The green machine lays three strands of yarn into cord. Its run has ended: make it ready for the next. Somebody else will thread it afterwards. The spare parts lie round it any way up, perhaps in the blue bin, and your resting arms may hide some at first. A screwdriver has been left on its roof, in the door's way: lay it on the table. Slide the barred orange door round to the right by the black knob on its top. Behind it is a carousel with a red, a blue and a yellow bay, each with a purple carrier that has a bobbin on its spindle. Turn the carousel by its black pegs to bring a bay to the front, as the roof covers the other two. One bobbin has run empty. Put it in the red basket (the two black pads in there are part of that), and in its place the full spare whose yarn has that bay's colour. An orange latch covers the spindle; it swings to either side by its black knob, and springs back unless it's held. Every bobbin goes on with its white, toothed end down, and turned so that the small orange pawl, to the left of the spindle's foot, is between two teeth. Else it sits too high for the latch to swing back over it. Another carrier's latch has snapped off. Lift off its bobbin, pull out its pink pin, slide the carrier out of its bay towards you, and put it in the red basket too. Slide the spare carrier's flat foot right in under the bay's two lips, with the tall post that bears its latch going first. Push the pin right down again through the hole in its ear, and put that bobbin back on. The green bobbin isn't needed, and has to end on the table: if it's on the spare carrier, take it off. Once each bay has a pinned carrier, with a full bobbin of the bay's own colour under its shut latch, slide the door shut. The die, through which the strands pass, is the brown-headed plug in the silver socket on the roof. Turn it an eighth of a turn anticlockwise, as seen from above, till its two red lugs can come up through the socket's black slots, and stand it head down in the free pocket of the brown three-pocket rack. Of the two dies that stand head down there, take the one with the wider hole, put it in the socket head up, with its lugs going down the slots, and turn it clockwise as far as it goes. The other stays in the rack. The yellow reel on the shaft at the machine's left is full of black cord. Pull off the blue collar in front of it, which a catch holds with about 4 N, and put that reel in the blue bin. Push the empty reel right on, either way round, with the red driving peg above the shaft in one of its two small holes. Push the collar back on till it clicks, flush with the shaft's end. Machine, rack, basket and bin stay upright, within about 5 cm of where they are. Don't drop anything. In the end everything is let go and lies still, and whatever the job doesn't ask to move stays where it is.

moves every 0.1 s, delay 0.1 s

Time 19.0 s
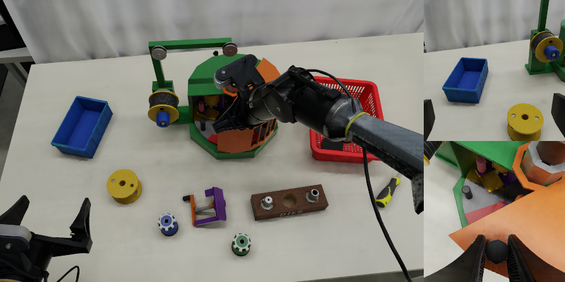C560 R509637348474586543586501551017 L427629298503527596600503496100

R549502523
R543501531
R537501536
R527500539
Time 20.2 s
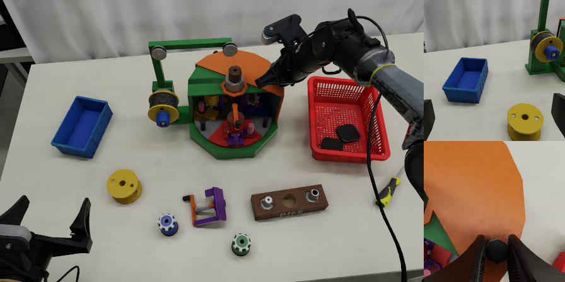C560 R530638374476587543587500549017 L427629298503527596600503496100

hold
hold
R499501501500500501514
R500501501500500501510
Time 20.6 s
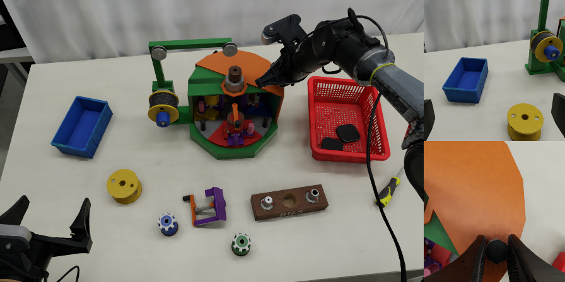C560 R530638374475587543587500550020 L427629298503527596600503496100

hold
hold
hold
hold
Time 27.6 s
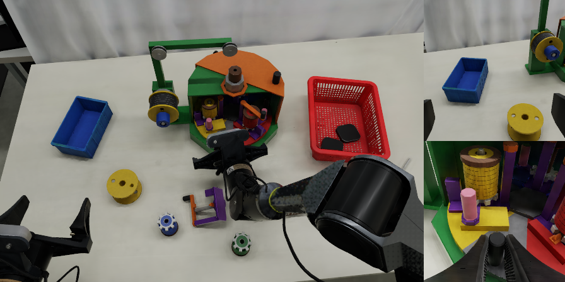C560 R502662350481543588598500522013 L427629298503527596600503496100

R536501504501505500500
R538501507501505500500
R544500513501506500500
R549500518501507500500
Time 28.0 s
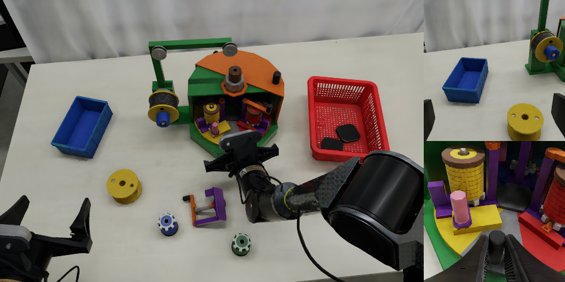C560 R506662349478543587597500525013 L427629298503527596600503496100

R548499522501508500500
R545499524501509501500
R542497529502508501500
R538496532502507501500
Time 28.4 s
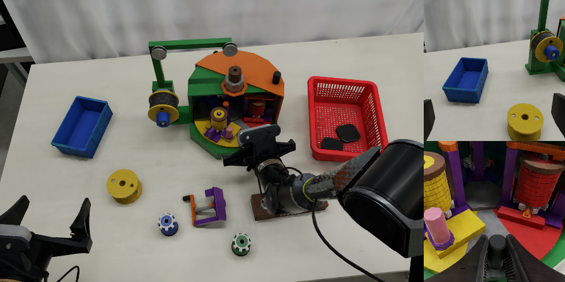C560 R517663354480544587597500522013 L427629298503527596600503496100

R531496532502505501500
R524496530502504501500
R516496522503504501500
R511496515503504501500
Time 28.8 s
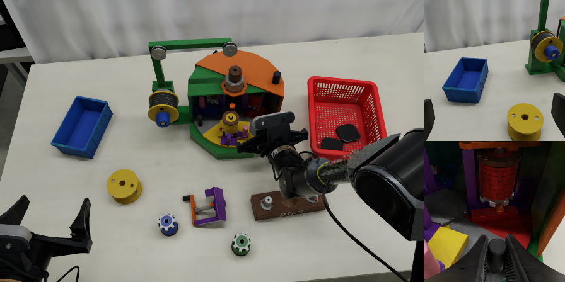C560 R524663361482545587598500520013 L427629298503527596600503496100

R508496511503504501500
R508496510502504501500
R508496510502504501500
R508496510503504501500
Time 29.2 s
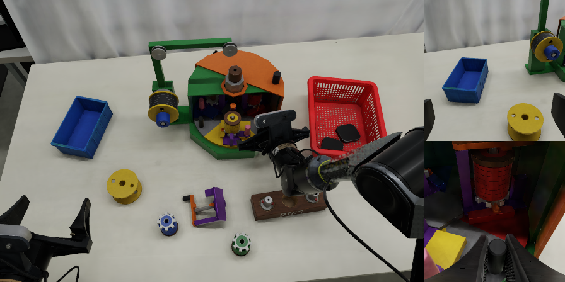C560 R525663363482545588598500520013 L427629298503527596600503496100

R506496508502503500500
R504496505502502500500
R503497503
R503497502
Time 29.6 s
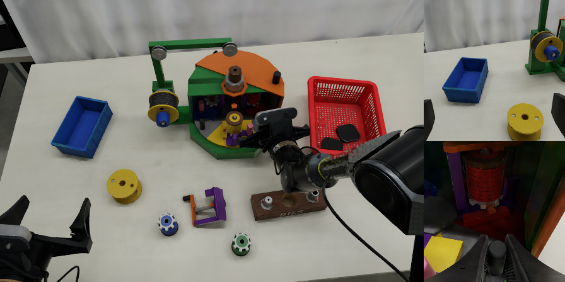C560 R525663364483544588598500519013 L427629298503527596600503496100

R503497502
R502497502
R502497502
R502497501
R502498501
R502498501
R501498501
R501498501
R501498501
R501498500
R501498500
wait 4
R501499500500501500512
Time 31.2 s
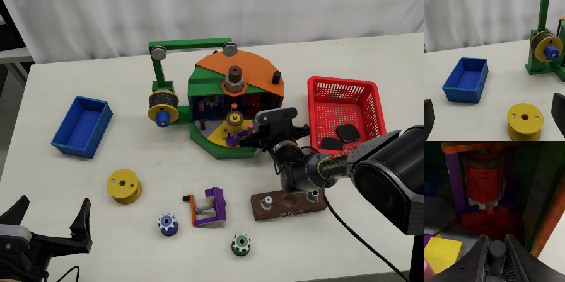C560 R526663364483544588598500519013 L427629298503527596600503496099

R501499500500501500512
R499500499500500501506
R496502498
R496502498
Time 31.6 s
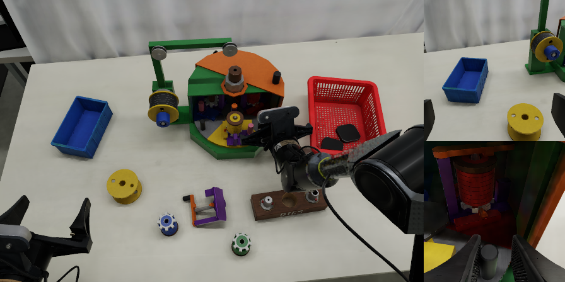C560 R527662365485542589599499517025 L427629298503527596600503496099

R496502498
R497498492
R498495486
R495488474496497502500
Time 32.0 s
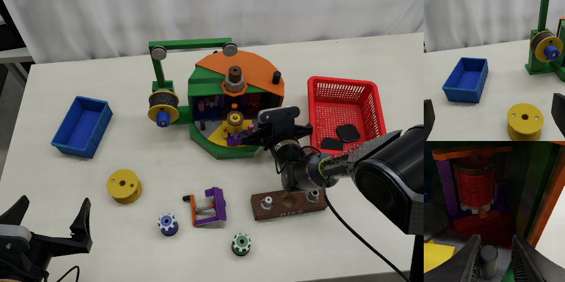C560 R527661364485541590599500516025 L427629298503527596600503496099

R490484464493494503500
R486488465491493504500
R481497468489491504500
R465501469483485505500
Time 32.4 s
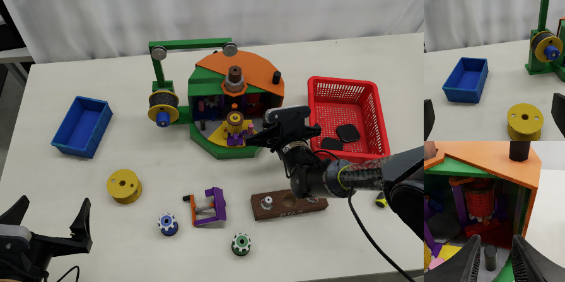C560 R528652358482541589598505517025 L427629298503527596600503496099

R451502467478479505500
R440501468473475502500
R437499470470473498500
R455497473470477489500
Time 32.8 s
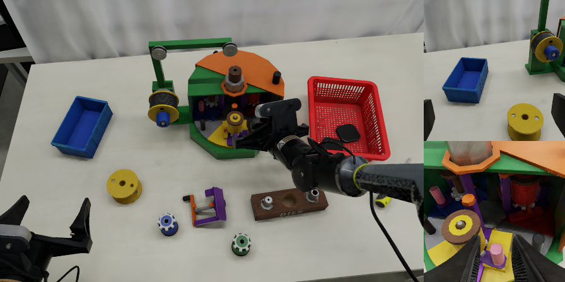C560 R515648352465555575593518531025 L427629298503527596600503496099

R476495474471482482500
R497500488477492476500
R509504502482498473500
R509511509487501477500
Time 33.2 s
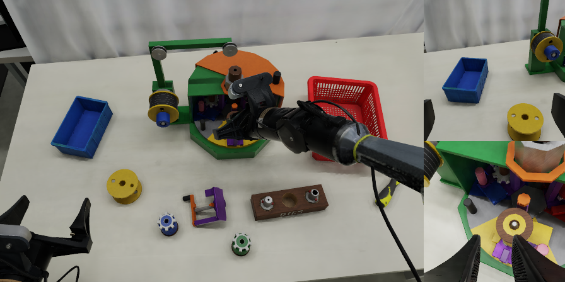C560 R507643350463576553590515541025 L427629298503527596600503496099

R506520508490502481500
R504521501492500486500
R502518494494499490500
R500514491495498493500
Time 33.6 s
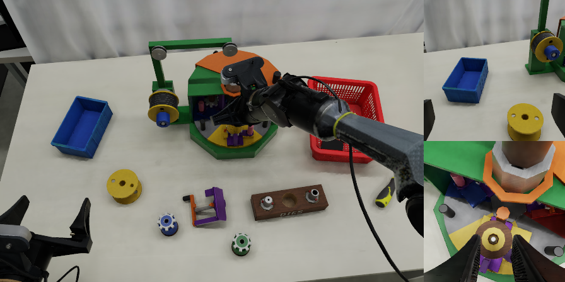C560 R508644355476583550593505537025 L427629298503527596600503496099

R499512490495498494500
R499512490495498494500
R499513490495498494500
R500511491497498495500
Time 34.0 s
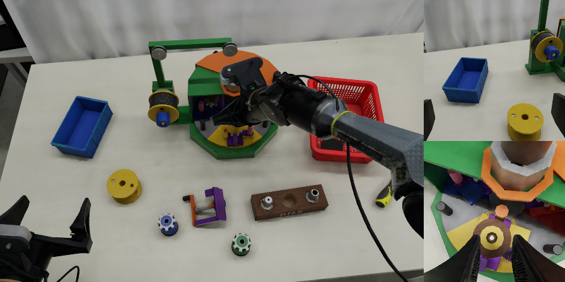C560 R509645355478585548593503537025 L427629298503527596600503496099

R500506495498498497500
R501503498
R502502499
hold
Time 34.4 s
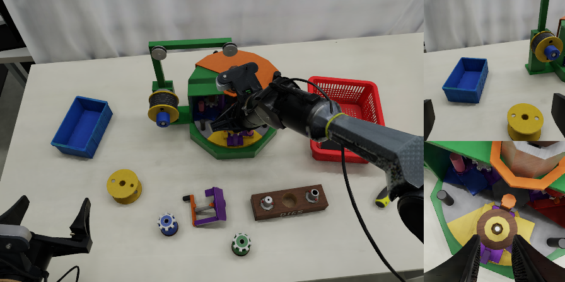C560 R508647353480587546592501539025 L427629298503527596600503496099

hold
hold
R500500500500501500530
R500500500500501500530
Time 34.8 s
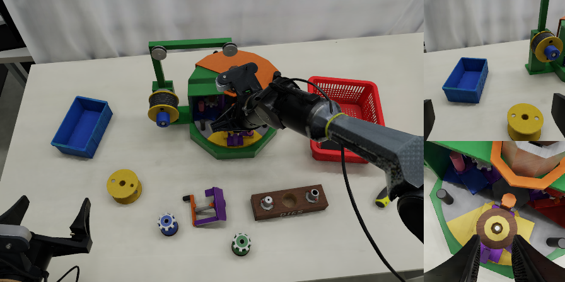C560 R508647353480587546592500540032 L427629298503527596600503496099

R500500500500501500516
hold
hold
hold
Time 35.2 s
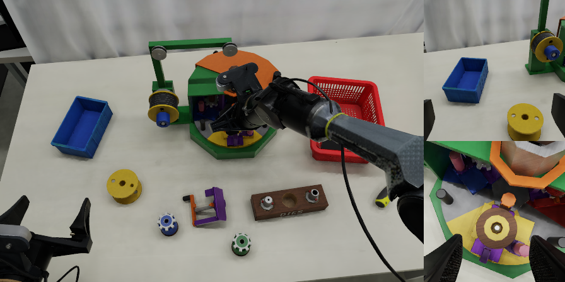C560 R508647353480587546592501539055 L427629298503527596600503496099

hold
R499505503
R498510505
R496516509
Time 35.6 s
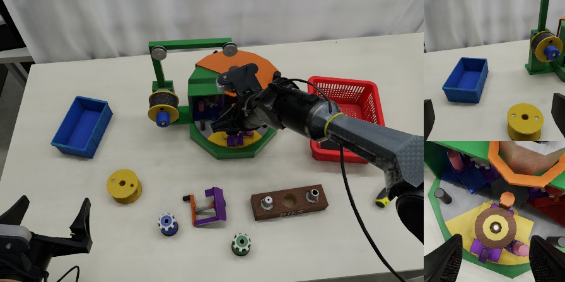C560 R509648353481587545592500539055 L427629298503527596600503496099

R494518513
R493515514502499502500
R494511514503500503500
R496503511503500502500
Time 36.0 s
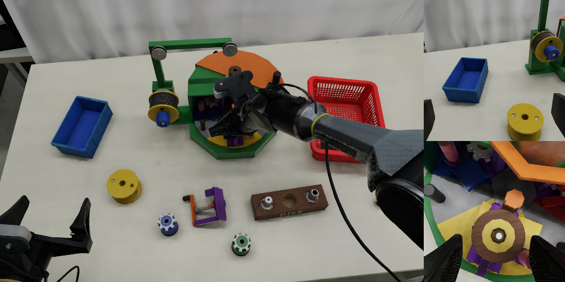C560 R507655355482588544592500539055 L427629298503527596600503496099

R497498508502500502500
R498496506
R499496505
R499497504
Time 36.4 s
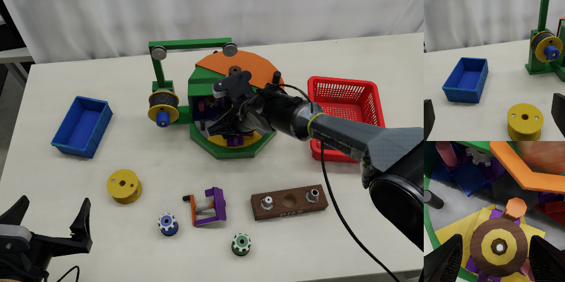C560 R507656356481588544592500539055 L427629298503527596600503496099

R499497504
R499497503
R499498502
R498498501
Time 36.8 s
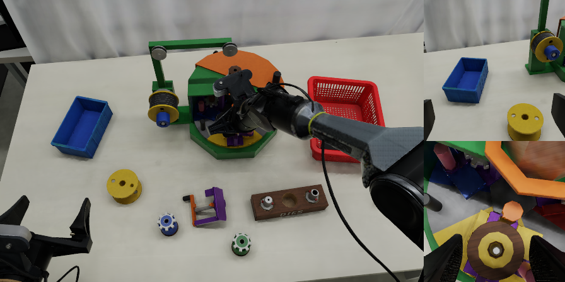C560 R507656357481587545592500539055 L427629298503527596600503496099

hold
hold
hold
hold
R500500500500500500478
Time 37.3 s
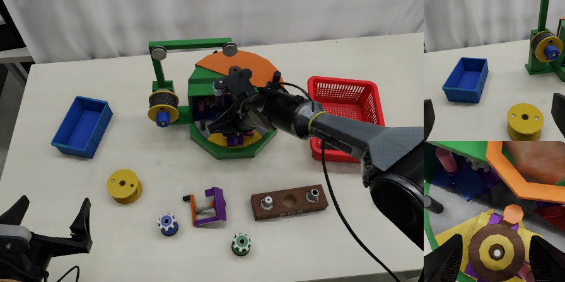C560 R507656357480587545592501539055 L427629298503527596600503496099

R500500500500500500478
R500500500500500500489
R500500500500500500494
R500500500500500500494
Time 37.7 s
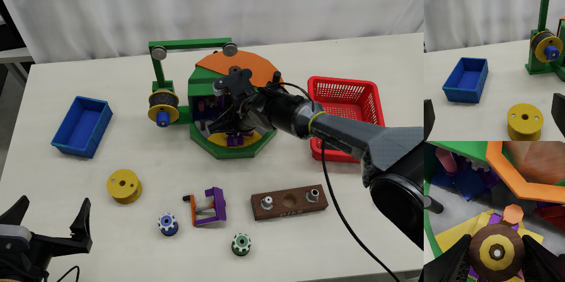C560 R507655357480587545592501539039 L427629298503527596600503496099

R500500500500500500494
R500500500500500500504
hold
R500493500
R500487500
R501478500
R501469499
R501462499
R501460499
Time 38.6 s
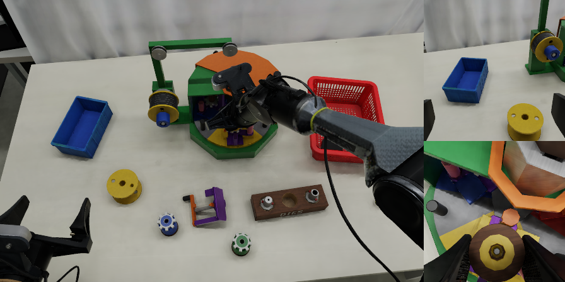C560 R506649358481587545592500539039 L427629298503527596600503496099

R501465499
R501469499
R502479499
R502486499
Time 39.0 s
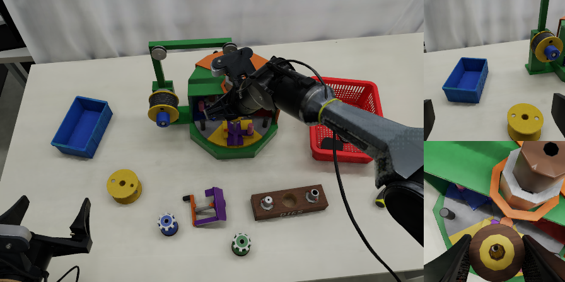C560 R506641358481587545592500539039 L427629298503527596600503496099

R502492498
R503493498
R503493498
R502494499
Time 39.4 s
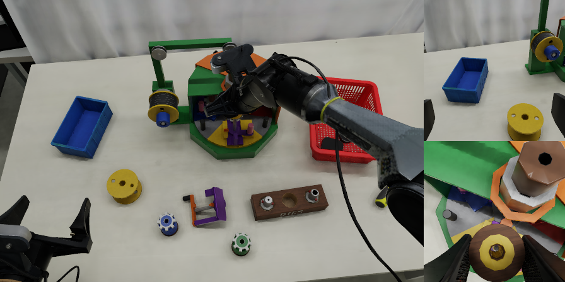C560 R506640358480587545592501539039 L427629298503527596600503496099

R501496500
hold
hold
hold
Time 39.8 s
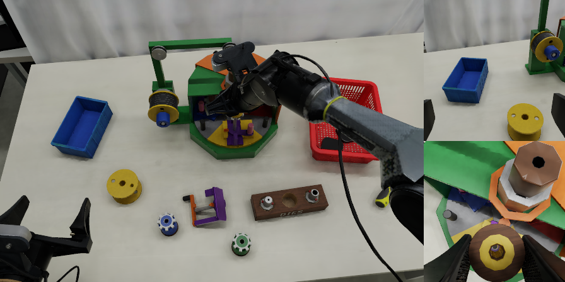C560 R506639358480587545592501539039 L427629298503527596600503496099

hold
R508498496500504500500
R515495492499509499500
R532506483498519498500
R547520476498526496500
R556537465498530496500
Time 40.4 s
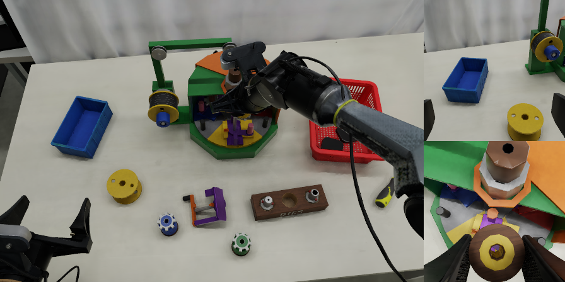C560 R513637355486587547596501527039 L427629298503527596600503496099

R558545459500531498500
R550553460503527500500
R542558462504522502500
R525556474503513502500
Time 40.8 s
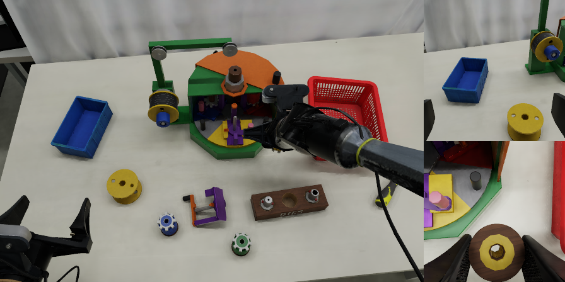C560 R533652341507588547600497491039 L427629298503527596600503496099

R512551483502506503500
R502538493
R498531495
R498521496
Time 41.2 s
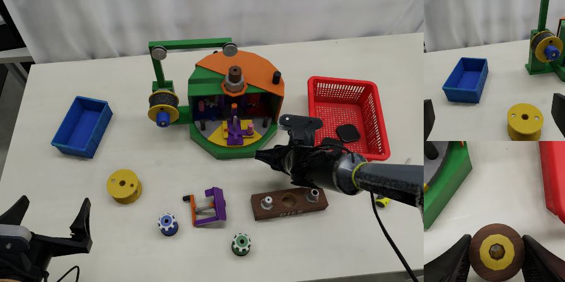C560 R538665337508586550598502481039 L427629298503527596600503496099

R500514495498498498500
R501511494498498498500
R501510494498498498500
R501510494498498498500
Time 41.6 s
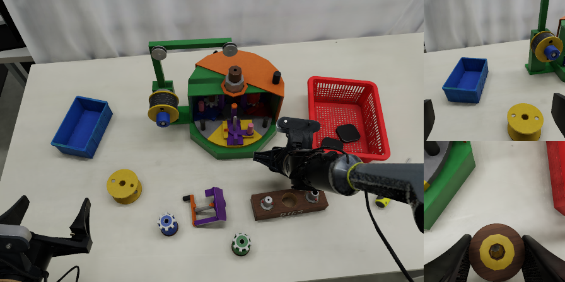C560 R538667338507586551598503482039 L427629298503527596600503496099

R501510494497498498500
R500508495498499498500
R500505497
R500503498
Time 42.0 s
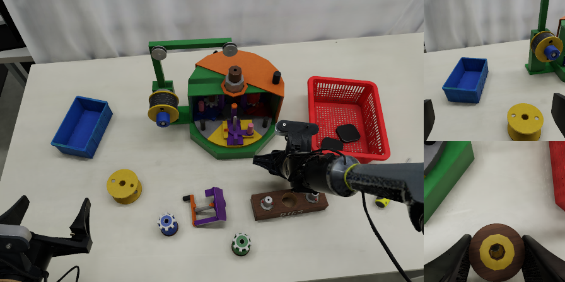C560 R538669336507587549599501483039 L427629298503527596600503496099

hold
hold
hold
R501500500500500500520
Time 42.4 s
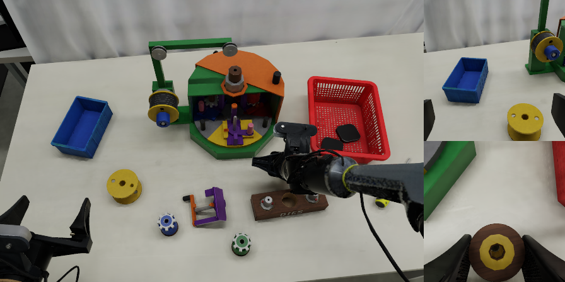C560 R537670336507587549599501484039 L427629298503527596600503496099

R501500500500500500520
R501500500500500500511
hold
hold
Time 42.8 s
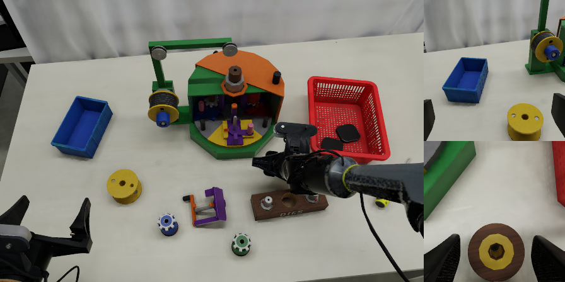C560 R537670336507587549599501484058 L427629298503527596600503496099

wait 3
R499493495499499500500
R498486490
R488482479498487505500
R479482470496478511500
R467483475502466516500
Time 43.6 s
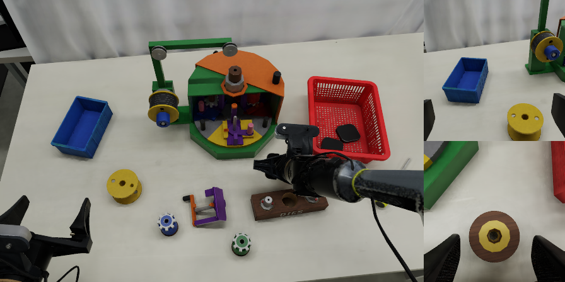C560 R537666332503588547600502491058 L427629298503527596600503496099

R458483484509461521500
R461483498514467518500
R471481513518476512500
R472477530526477510500
